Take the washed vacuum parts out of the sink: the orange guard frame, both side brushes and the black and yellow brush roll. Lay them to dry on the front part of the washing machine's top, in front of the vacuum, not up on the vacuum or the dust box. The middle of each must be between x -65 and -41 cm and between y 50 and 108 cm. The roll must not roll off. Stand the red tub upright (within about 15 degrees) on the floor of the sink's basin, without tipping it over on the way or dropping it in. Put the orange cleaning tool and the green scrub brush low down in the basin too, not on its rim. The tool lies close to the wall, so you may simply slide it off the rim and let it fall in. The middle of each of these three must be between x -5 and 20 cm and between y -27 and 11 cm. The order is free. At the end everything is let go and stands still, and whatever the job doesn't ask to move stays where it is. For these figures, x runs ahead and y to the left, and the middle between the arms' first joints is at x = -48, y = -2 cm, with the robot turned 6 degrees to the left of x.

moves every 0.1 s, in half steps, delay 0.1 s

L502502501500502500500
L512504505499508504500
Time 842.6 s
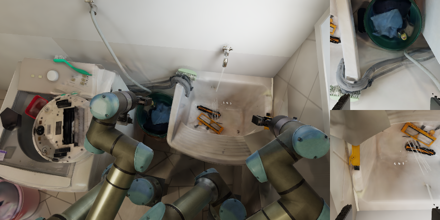C569 R586700313510587548402499521087 L454699341510588547402501520087

L523510511498518507500
L537516518495528512500
L549520523495536514500
L562524526494544518500
L573530528495552520500
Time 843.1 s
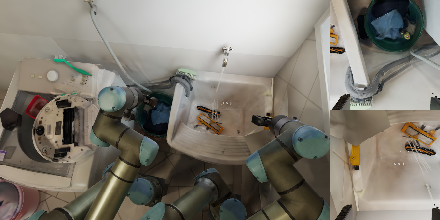C569 R586700313510587548402499521087 L463703345512590542409493541087

L581536529493558522500
L590542530493564522500
L595546528493568522500
L601550525493572520500
L604556522491574521500
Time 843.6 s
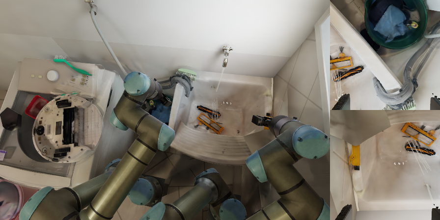C569 R586700313510587548402499521087 L483713351514594530442483580087

L607560517491576521500
L608564513493576520500
L609566506492576516500
L606566503493576514500
L600566498491574513500
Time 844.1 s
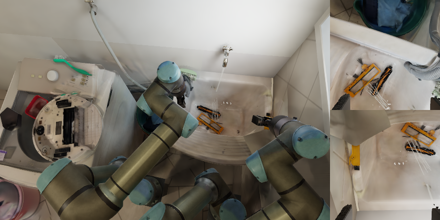C569 R586700313510587548402499521087 L504726353513598516493484599087

L595564493493570512500
L588562491492564510500
L580560489494558508500
L569554489493552506500
L561546487493546504500
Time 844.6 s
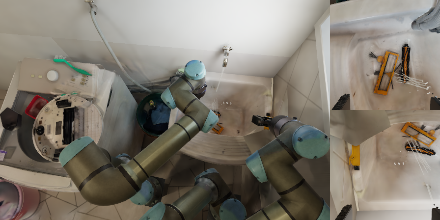C569 R586700313510587548402499521087 L524741352510599504544492589087

L549538488495538503500
L537530491497526503500
L523518494499516502500
L512506499500506500500
hold
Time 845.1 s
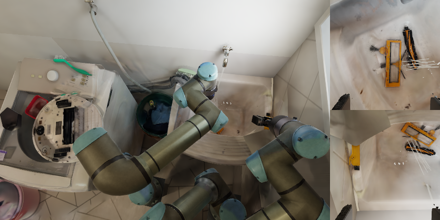C569 R586700313510587548402499521087 L533748349508600499564496577087

hold
hold
hold
L508518506
L526568520497500503500
L549642540495500505500
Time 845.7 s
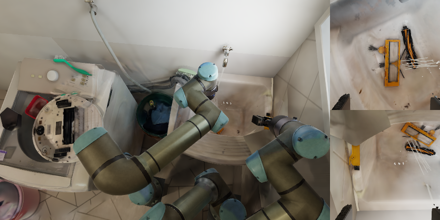C569 R586700313510587548402499521087 L534749350508600499564495577087

L563714548492500508500
L560762545492500508500
L544792528490500511500
L523792511492500510500
L503770495492500510500
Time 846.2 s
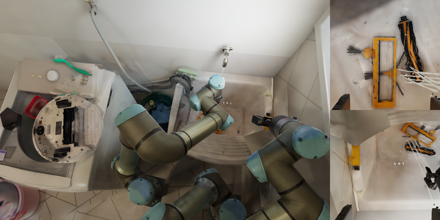C569 R586700313510587548402499521087 L546801359502600493564504577087

L488716486494500508500
L486642485495500505500
L491564490
L497518497
hold
